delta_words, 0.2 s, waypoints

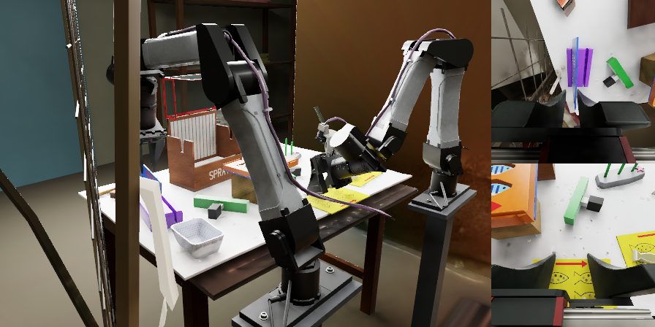R 197 408 1051, -60 43 68, 75 0 66, 69. L -227 285 876, -16 95 28, 88 0 48, 23. Camera 427, 0 31 95, 100 1 0

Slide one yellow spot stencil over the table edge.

R right 17 down 12 near 11 tipnear 1 tipright 2 open 1 L left 2 up 10 away 3 tipaway 0 open 1
